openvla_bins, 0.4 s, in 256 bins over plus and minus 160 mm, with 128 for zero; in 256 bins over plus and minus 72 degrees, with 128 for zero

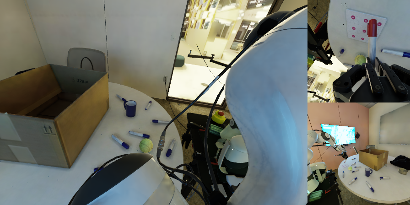R -66 255 398, 7 29 95, -99 11 4, 17. Camera 553, 14 -84 -53

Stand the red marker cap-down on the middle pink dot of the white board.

152 123 126 165 130 141 1
